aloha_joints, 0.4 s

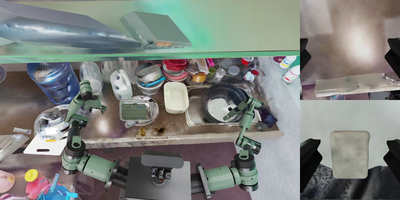R joints 133 -63 -59 -48 11 100 -55, 579 -612 33, 7 5 -100, 52 -85 0, 66. L joints 34 64 -77 -110 -72 143 -67, 408 448 283, -1 2 -100, -1 -100 -2, 75. Camera -172 48 1449, 52 2 -85, 8 -100 2
[0.592, 1.117, -1.351, -1.920, -1.264, 2.502, -1.167, 1.00, 2.329, -1.094, -1.036, -0.842, 0.184, 1.748, -0.967, 0.87]

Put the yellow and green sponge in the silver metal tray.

[0.599, 1.118, -1.352, -1.928, -1.264, 2.502, -1.170, 1.00, 2.331, -1.092, -1.034, -0.845, 0.181, 1.749, -0.973, 0.37]
